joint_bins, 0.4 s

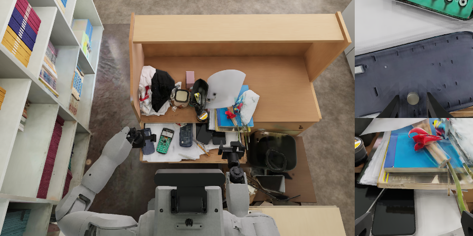R joints 32 -3 -3 126 -4 -27 -1, 436 -253 116, 92 -2 -40, -2 -100 0, 90. L joints 8 45 -30 -104 -32 28 75, 467 236 20, 7 -21 -98, -100 0 -7, 26. Camera 57 27 1351, 39 1 -92, 0 -100 -1

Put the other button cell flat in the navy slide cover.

128 128 128 128 128 128 128 253 128 129 128 126 127 129 129 16
